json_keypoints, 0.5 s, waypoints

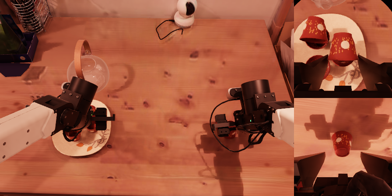R 384 -257 63, 41 6 -91, -12 99 1, 69. L 391 166 83, 47 -1 -88, -1 -100 1, 51. Camera -12 -10 769, 58 1 -82, 0 -100 -1
{"right": {"points": [334.4, -264.0, 171.6, 389.5, -301.1, 62.2, 378.8, -213.0, 63.0]}, "left": {"points": [335.0, 167.6, 188.7, 391.0, 130.8, 83.0, 391.7, 202.1, 82.6]}}

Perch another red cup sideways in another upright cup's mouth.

{"right": {"points": [336.1, -264.0, 160.1, 391.4, -302.0, 50.9, 381.4, -213.0, 51.6]}, "left": {"points": [330.9, 167.6, 179.4, 389.5, 138.6, 74.7, 390.4, 196.4, 75.1]}}
